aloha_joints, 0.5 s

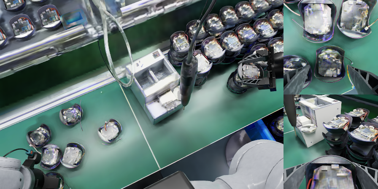R joints 22 26 -43 -80 51 -18 74, 249 -447 141, 49 69 -53, 82 -57 0, 65. L joints -45 -68 97 -136 -132 6 10, 208 249 71, 0 0 -100, -48 -88 0, 61. Camera 94 -15 802, 32 -15 -94, -43 -90 0
[-0.792, -1.185, 1.687, -2.378, -2.300, 0.099, 0.168, 0.74, 0.380, 0.452, -0.750, -1.390, 0.888, -0.321, 1.299, 0.79]

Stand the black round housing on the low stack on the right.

[-0.792, -1.185, 1.687, -2.378, -2.300, 0.099, 0.168, 0.75, 0.344, 0.423, -0.774, -1.376, 0.918, -0.362, 1.267, 0.66]
